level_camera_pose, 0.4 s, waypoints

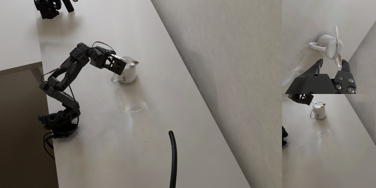R -108 689 585, 35 85 40, 44 -52 73, 40. Camera 845, 0 84 54, 100 -1 0
R473672396535585540544448573040

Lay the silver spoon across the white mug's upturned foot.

done
